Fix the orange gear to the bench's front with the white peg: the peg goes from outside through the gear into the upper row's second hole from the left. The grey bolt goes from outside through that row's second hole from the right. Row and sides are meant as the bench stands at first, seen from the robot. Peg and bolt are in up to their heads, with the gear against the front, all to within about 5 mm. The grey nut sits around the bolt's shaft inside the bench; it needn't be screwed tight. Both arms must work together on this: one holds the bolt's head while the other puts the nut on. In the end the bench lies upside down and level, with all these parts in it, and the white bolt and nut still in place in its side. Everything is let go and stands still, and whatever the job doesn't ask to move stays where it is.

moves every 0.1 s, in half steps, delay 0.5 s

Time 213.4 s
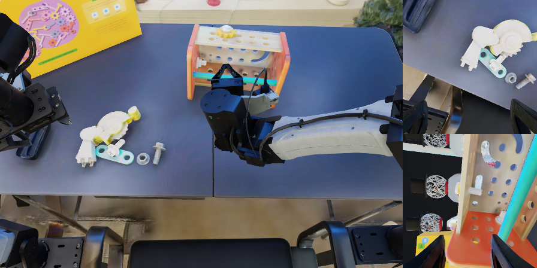C562 R519630357505513599508599487045 L429622314504599516587488549080

R505544533493498488500
R503540527495498489500
R503538523495500487500
R504540516495500487500
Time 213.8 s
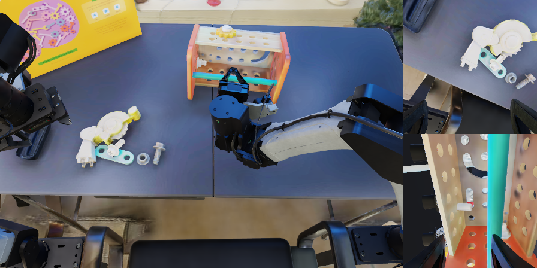C562 R524638364512508599494600493045 L429622314504599516587488549080

R504538509495500489500
R503538507495500489500
R505538507495500489500
R505538507494500490500
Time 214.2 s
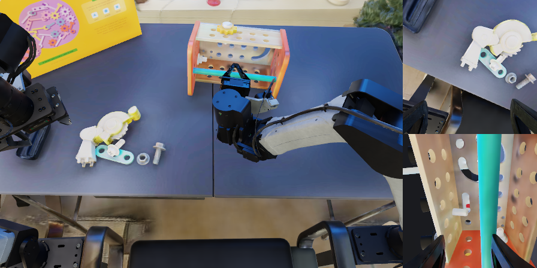C562 R525640368512508599494599492045 L429622314504599516587488549080

R505538507494500490500
R504530505496500491500
R500520500497500493500
R496510495
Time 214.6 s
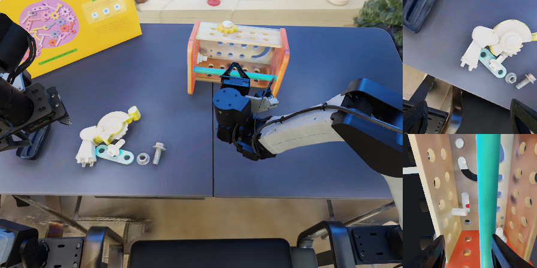C562 R525640369512508599494600492045 L429622314504599516587488549080

R496500495
R497500497
hold
R500500504
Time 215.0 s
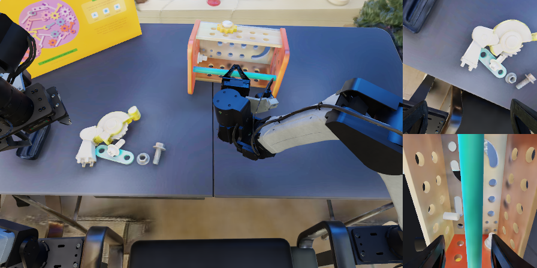C562 R527644370513510599497600491045 L429622314504599516587488549080

R500502511
R500504515
R501506517
R502506514
R503504512
R502504510
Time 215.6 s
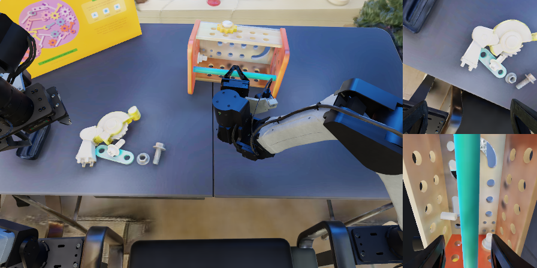C562 R526644371513510599498600491045 L429622314504599516587488549080

R501504508
R502504506
R502504504
R502504504
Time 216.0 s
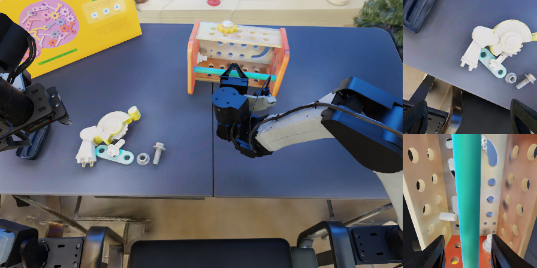C562 R526644373513510599498600491045 L429622314504599516587488549080

R502504504
R503502501
hold
hold
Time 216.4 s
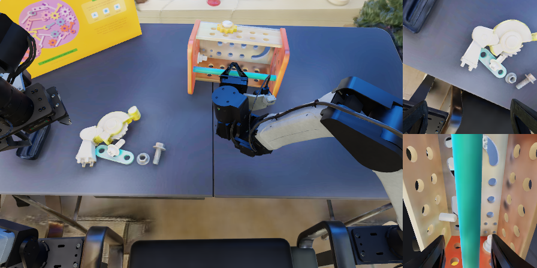C562 R526645373513510599498600491045 L429622314504599516587488549080

hold
R502502499502500499460
R500500500502500499460
R502502499502500499480
R502500499500500500486
R502500499500500500486
R502500499500500500486
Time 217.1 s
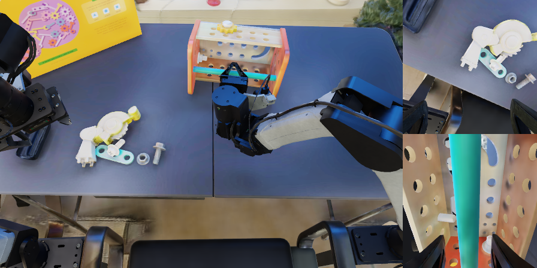C562 R526645374513510599499600490033 L429622314504599516587488549080

hold
hold
hold
hold
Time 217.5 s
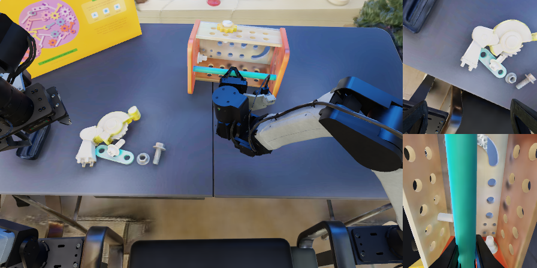C562 R526645374512509599499600491015 L429622314504599516587488549080

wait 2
R502492495497496499490
R503482492496492500490
R508470482487484499490
R508458473480476500490
R510446461473464498490
R508438451469456498490
R506432441464444496490
R505434433459436495490
R500436428458428494490
R497438425458424492490
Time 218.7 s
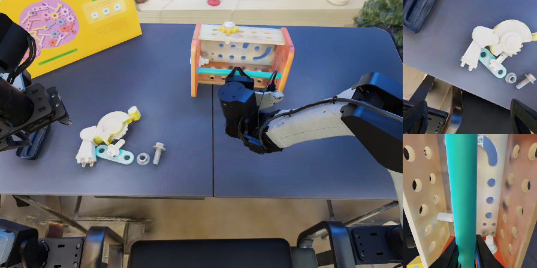C562 R529643371506518598500598482015 L429622314504599516587488549080

R494442424460422488490
R494444422463420485490
R489442427469416483490
R489442427474412480490
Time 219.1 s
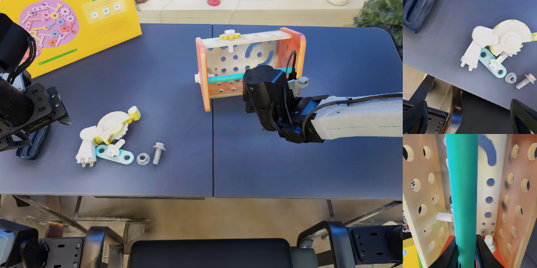C562 R535637363485542589511590459015 L429622314504599516587488549080

R492444430480410478490
R495444431484410478490
R495446437489412479490
R494448448492414482490
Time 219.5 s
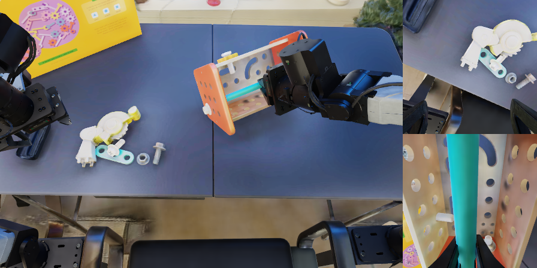C562 R540633352465569564533573440016 L429622314504599516587488549080

R492448460498416484490
R491450463499416487490
R489450463502416490490
R488450466505416491490
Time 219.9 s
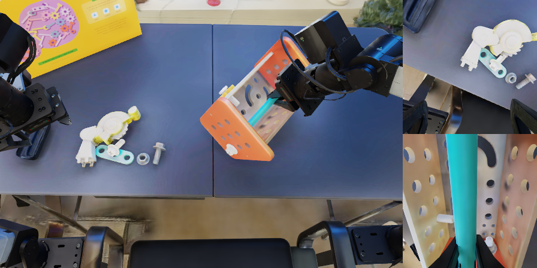C562 R545632339461587530568549446015 L429622314504599516587488549080

R487454469510414492490
R487458469512412493490
R488460470516410496490
R491462473517410495490
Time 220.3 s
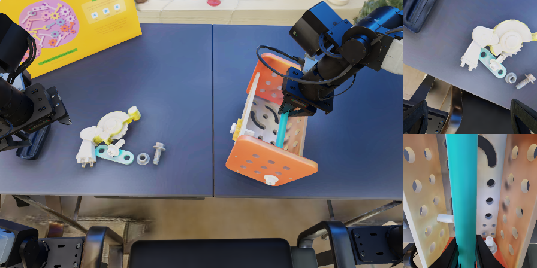C562 R550632330473596503593527475015 L429622314504599516587488549080

R493464477518410497490
R493468479519410499490
R494470481518410501490
R496472480516410502490
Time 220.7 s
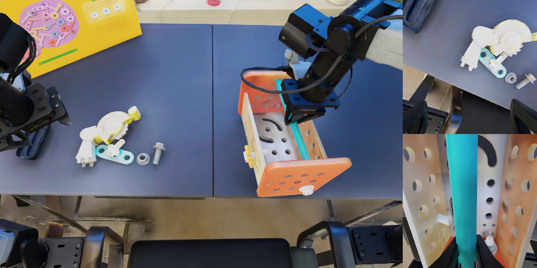C562 R552631324486599490598515515015 L429622314504599516587488549080

R499476477512410504490
R501478476510408504490
R504482474509412505490
R503482475509418505490
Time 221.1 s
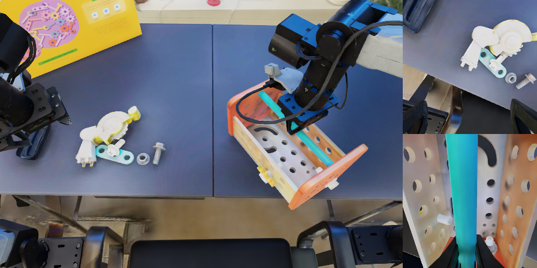C562 R552631319497599490579509561015 L429622314504599516587488549080

R502480478508428508490
R498480475505438507490
R499478477503452507490
R500478480505462507490
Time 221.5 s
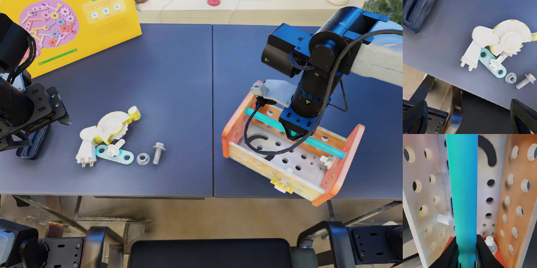C562 R552633316502600491550507586015 L429622314504599516587488549080

R502476484505476507490
R500474485505484507490
R501474487504490505490
R501474487504494505490
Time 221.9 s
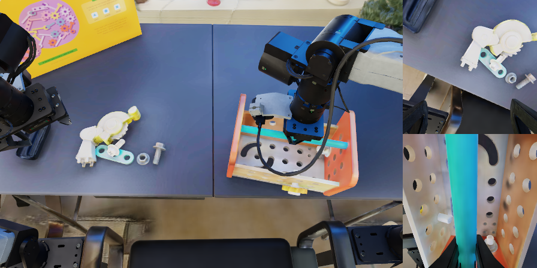C562 R553634315504600493519507598015 L429622314504599516587488549080

R499474487504496505490
R499474487504496505490
R500474489505498507490
R502476495505500507490
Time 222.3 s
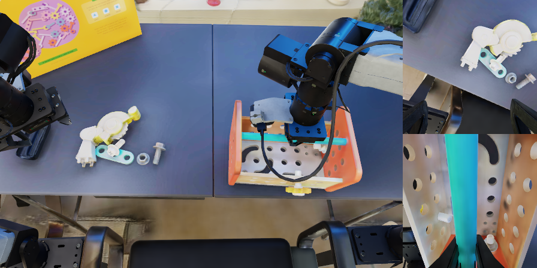C562 R553634314504600493508507599015 L429622314504599516587488549080

R500480500504502505490
R498490501
R497498503
R495498504
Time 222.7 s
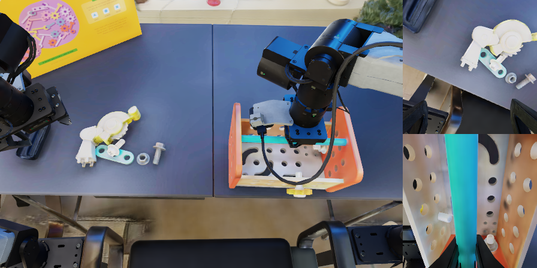C562 R553634313504600493505507600015 L429622314504599516587488549080

R495498504
R495498504
R495498504
R495498504
